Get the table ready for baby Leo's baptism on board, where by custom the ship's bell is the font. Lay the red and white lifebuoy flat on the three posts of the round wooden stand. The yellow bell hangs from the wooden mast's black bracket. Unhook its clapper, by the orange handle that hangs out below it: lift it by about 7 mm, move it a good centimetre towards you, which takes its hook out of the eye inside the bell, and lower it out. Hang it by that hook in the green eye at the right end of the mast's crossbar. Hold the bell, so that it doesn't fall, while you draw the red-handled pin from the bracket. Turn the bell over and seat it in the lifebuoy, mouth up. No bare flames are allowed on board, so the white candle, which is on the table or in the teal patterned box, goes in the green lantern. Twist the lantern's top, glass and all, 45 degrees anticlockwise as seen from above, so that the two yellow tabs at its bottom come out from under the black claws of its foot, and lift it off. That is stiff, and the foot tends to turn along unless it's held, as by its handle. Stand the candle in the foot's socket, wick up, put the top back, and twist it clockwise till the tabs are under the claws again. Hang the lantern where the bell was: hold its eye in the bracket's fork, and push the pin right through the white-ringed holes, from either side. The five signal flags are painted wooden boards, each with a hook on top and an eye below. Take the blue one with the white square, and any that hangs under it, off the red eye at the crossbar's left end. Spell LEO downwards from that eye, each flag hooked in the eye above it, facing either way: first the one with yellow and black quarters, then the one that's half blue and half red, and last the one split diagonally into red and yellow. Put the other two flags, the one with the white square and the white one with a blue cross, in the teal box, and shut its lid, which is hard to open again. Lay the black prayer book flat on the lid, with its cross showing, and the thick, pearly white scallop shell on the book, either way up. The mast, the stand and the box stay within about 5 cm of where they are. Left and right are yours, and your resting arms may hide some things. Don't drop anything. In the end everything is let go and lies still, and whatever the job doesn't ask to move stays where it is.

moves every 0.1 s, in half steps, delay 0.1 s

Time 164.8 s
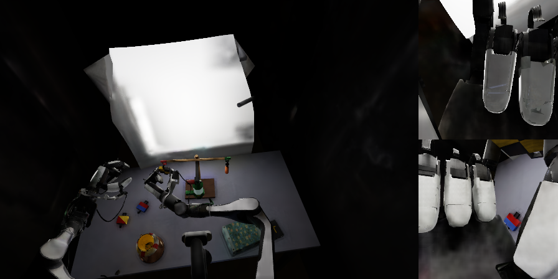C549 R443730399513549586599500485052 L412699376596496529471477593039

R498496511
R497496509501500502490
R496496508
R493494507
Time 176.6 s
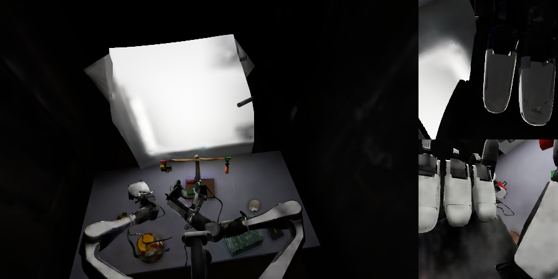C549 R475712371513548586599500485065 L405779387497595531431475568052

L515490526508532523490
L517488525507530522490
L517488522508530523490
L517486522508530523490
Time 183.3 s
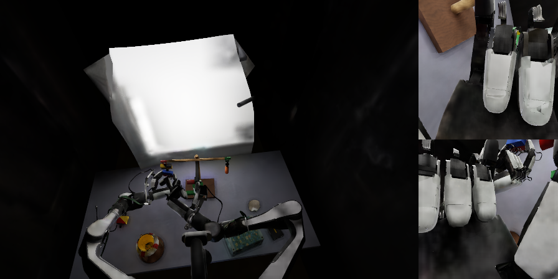C549 R475712371513548586599500485065 L444749405517527595598502481052

L499514491
L501512490
L500510493
L501508494
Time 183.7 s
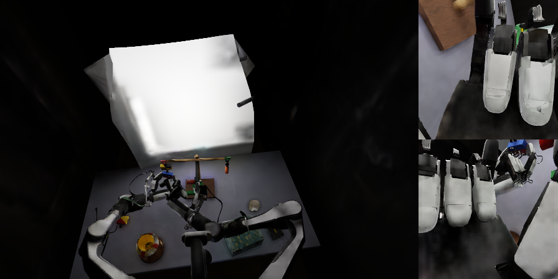C549 R475712371513548586599500485065 L444751404517527595598502481052

L501506497
hold
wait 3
L498500497
L497500492
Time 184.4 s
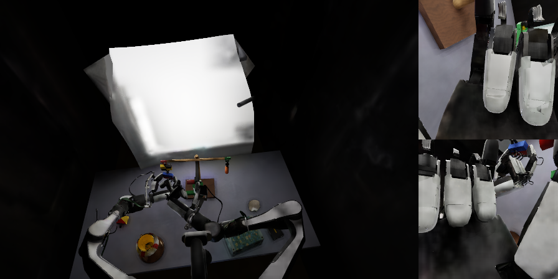C549 R475712371513548586599500485065 L444753403517527595598502481052

L497500485
L495498482
L495494482
L494490484
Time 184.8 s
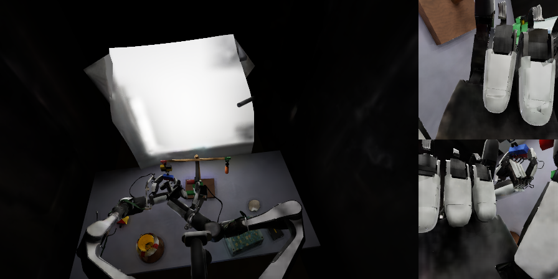C549 R475712371513548586599500485065 L445753400518527595598502481052

L495484489
L496478493
L496478498
L494480499
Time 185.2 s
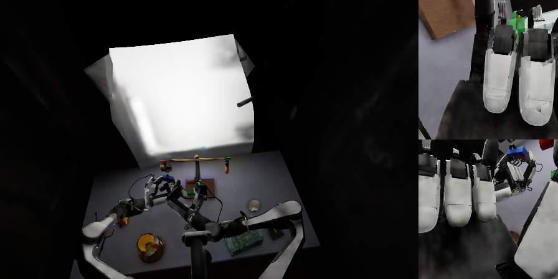C549 R475712371513548586599500485065 L445751398518527594598502481052

L496488501
L496494501
L497496499
hold
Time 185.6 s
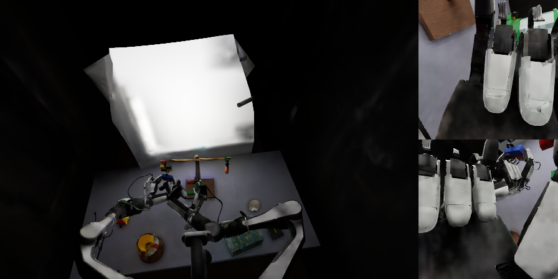C549 R475712371513548586599500485065 L444749398518527595598502481052

hold
hold
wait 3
L502500506
L503502512
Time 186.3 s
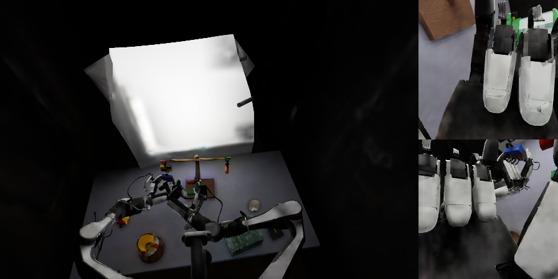C549 R475712371513548586599500485065 L444749398518527595598502481052

L506502516
L506502516
L506500516
L504500514
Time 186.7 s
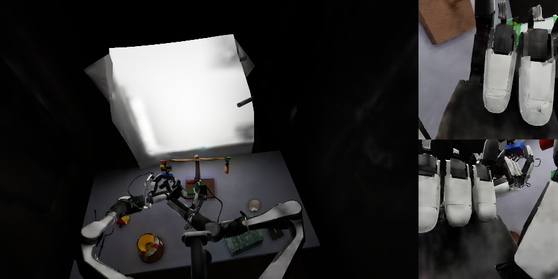C549 R475712371513548586599500485065 L444749400517527595598502482052

L503500515
L499502513
L498500511
L497500509
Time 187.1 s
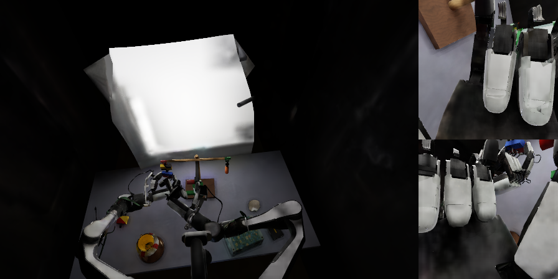C549 R475712371513548586599500485065 L444749403517527595598502482052

L498500511
L502502511
L508502512
L509506506
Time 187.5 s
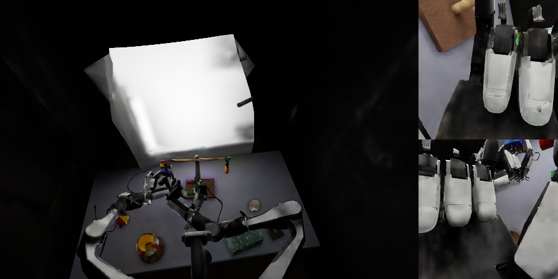C549 R475712371513548586599500485065 L443749405517527595598502482052

L510510501
L505514497
L503514493
L502514492
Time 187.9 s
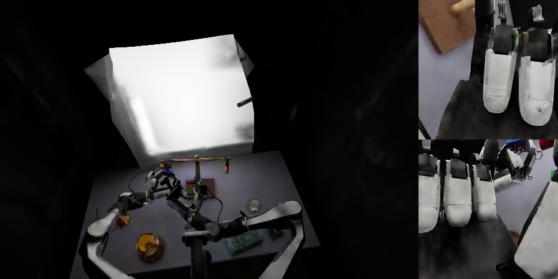C549 R475712371513548586599500485065 L444750405517527595598502481052

L503512491
L503512493
L503510493
L502508496
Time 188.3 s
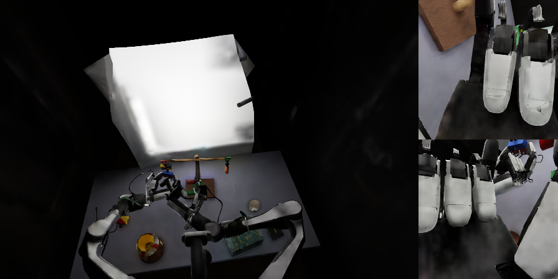C549 R475712371513548586599500485065 L444751404517527595598502482052

L503504498
hold
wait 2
L499502496
L497502492
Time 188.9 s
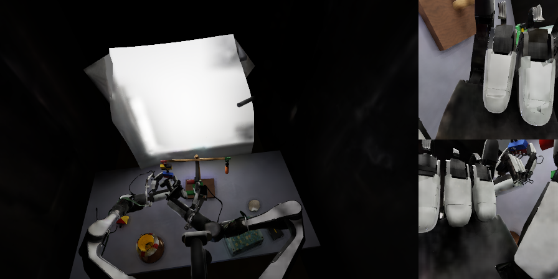C549 R475712371513548586599500485065 L444752404517527595598502482052

L497500485
L498498482
L496498486
L497496488
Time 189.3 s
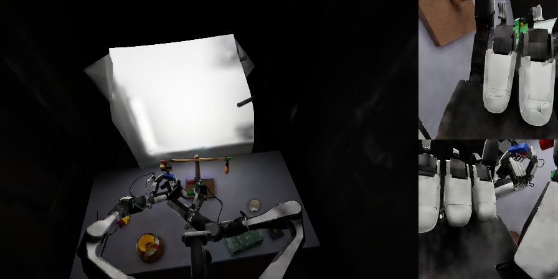C549 R475712371513548586599500485065 L445752401518527595598502481052

L496492486
L498486489501500502490
L496484493
L496488498
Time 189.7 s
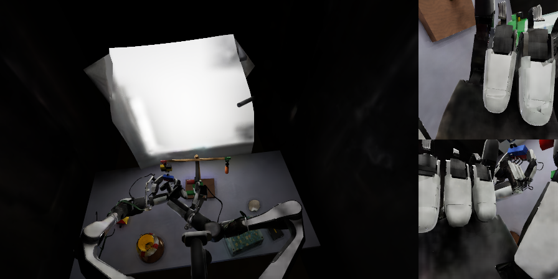C549 R475712371513548586599500485065 L445751399518527595598502481052

L496492501
L498496501
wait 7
L502500503
L504500507
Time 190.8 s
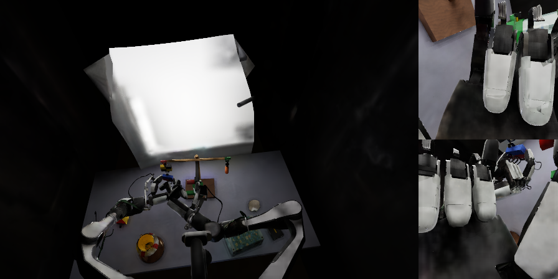C549 R475712371513548586599500485065 L444750398518527595598502481052

L503500512
L503500515
L503502515
L502502513
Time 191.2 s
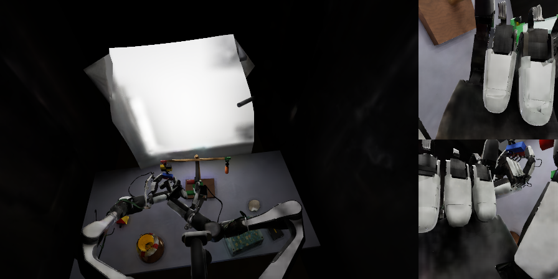C549 R475712371513548586599500485065 L444750401517527595598503481052

L499502513
L496502512
L495500511
L497500509
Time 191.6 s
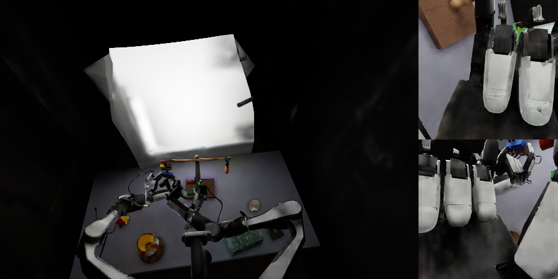C549 R475712371513548586599500485065 L443750403517527595598503481052

L502502511
L508502512
L509508506
L509512499
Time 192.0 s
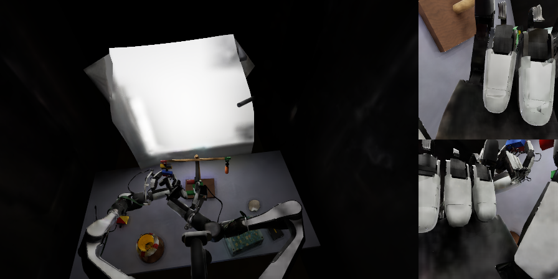C549 R475712371513548586599500485065 L443750405517527595598503482052

L506516494
L503514493
L502514492
L503512491
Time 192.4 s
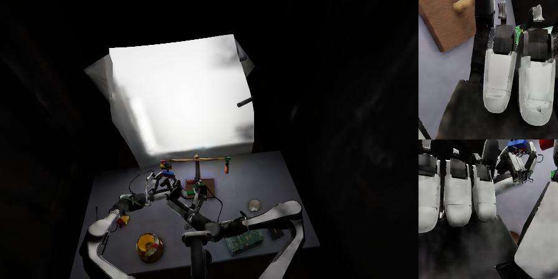C549 R475712371513548586599500485065 L444751404517526595598503481052

L504510492
L504510495
L502508496
L502506499
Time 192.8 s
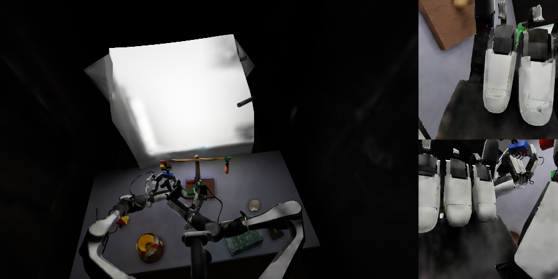C549 R475712371513548586599500485065 L444753403517526595598503481052

hold
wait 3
L501502494
L498500489
L498500482
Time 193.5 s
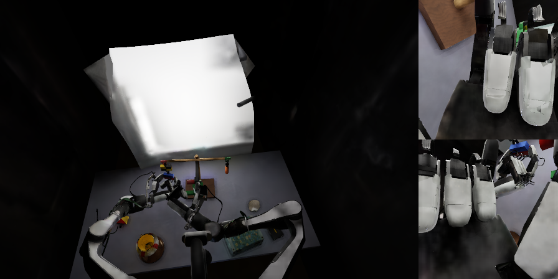C549 R475712371513548586599500485065 L445753403518527595598503481052

L497498478
L498490482
L497482488
L496476493
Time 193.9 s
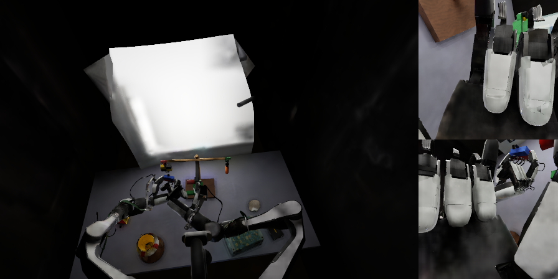C549 R475712371513548586599500485065 L445753399518527594598502480052

L495472496
L496474498
L496478498
L496488498
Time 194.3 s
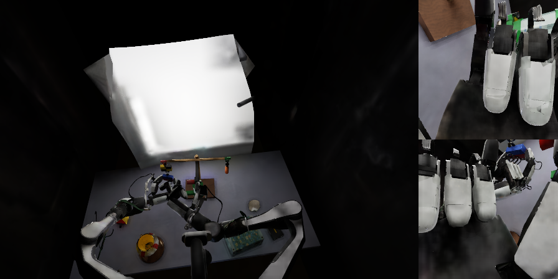C549 R475712371513548586599500485065 L445749398518527595598502481052

L497494499
hold
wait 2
L499498506
L501496512
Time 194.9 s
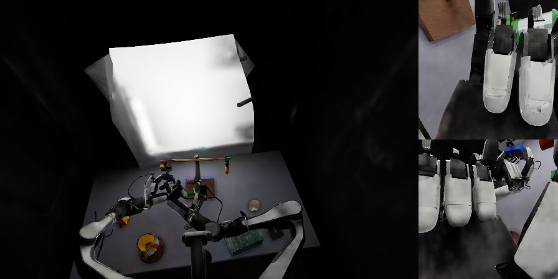C549 R475712371513548586599500485065 L445748398518527595598502481052

L501498509
L501498512
L502500513
L501500516
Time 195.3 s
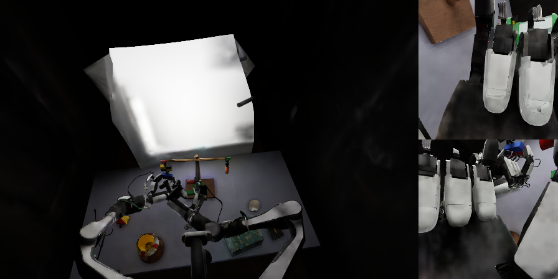C549 R475712371513548586599500485065 L444748400517527595598503481052

L502500513
L499500513
L498500511
L496500512
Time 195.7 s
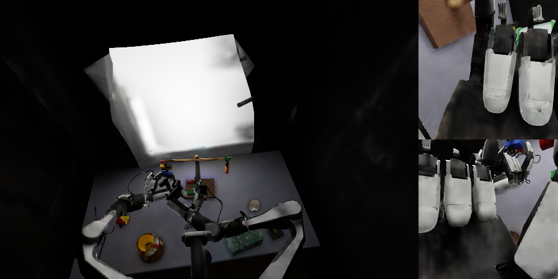C549 R475712371513548586599500485065 L444748402517527595598503481052

L495500511
L501500512
L508500512
L509506506
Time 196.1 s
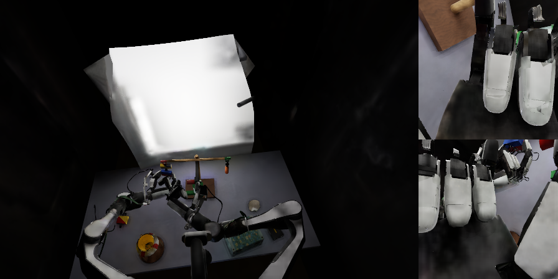C549 R475712371513548586599500485065 L443748404517527595598503482052

L507510500
L505514497
L501514494
L502512492
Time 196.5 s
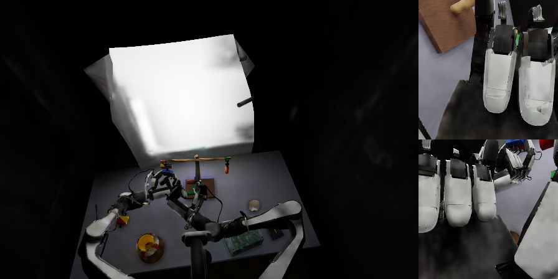C549 R475712371513548586599500485065 L444749405518527595598503481052

L503512491
L503510493
L503510493
L501506497
